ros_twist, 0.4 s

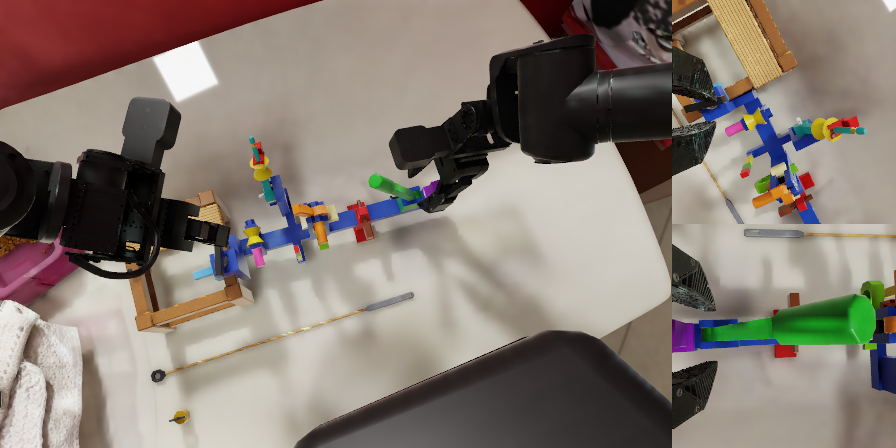R 372 -191 127, 2 28 -96, 100 -7 0, 47. L 374 147 253, 6 -20 -98, -49 -86 15, 20. Camera 168 29 942, 23 -8 -97, -33 -94 0

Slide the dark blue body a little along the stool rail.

right_twist: {linear: {x: 0.002, y: 0.000, z: 0.004}, angular: {x: 0.00, y: 0.00, z: -0.01}}
right_gripper: {position: 0.048}
left_twist: {linear: {x: -0.036, y: 0.019, z: -0.040}, angular: {x: 0.34, y: 0.13, z: 0.20}}
left_gripper: {position: 0.020}
